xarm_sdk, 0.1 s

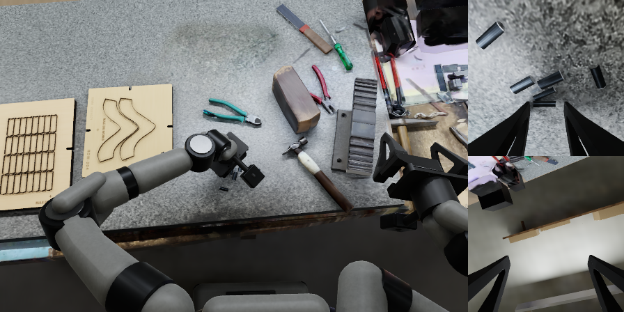R 277 -241 428, 93 1 -36, 9 96 28, 89. L 407 65 12, 1 0 -100, -72 69 0, 37. Camera 8 39 1068, 37 1 -93, -2 -100 -2
right.set_servo_cartesian([277.2, -240.6, 427.9, 142.4, 63.0, 140.1])
right.set_gripper_position(840)
left.set_servo_cartesian([407.2, 65.2, 11.8, -179.8, 0.4, -133.9])
left.set_gripper_position(353)

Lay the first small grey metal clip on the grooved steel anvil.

left.set_servo_cartesian([406.6, 62.3, 8.8, -179.9, -0.1, -133.9])
left.set_gripper_position(0)
